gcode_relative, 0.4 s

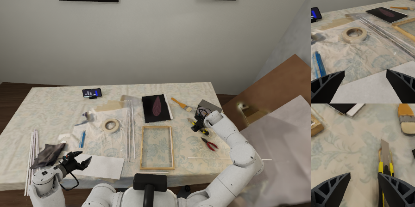R 563 -278 55, 37 35 -86, 76 -65 6, 48. L 260 422 124, 77 -29 -57, -36 -93 0, 80. Camera -88 -28 1056, 65 4 -76, 7 -100 0

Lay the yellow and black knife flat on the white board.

T1 G91 G1 X8.4 Y-40.8 Z-4.8 A-0.9 B-0.5 C-3.2 S48.5
